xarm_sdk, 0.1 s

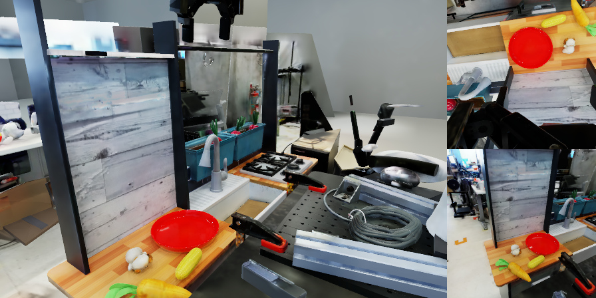R 440 109 479, 20 -12 -97, 11 99 -10, 87. Camera 107 522 440, 56 -78 -29, -81 -58 0
arm.set_servo_cartesian([440.1, 108.7, 479.2, -174.1, 12.2, 174.9])
arm.set_gripper_position(850)

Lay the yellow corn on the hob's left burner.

arm.set_servo_cartesian([446.6, 113.6, 470.1, -175.3, 11.6, 171.7])
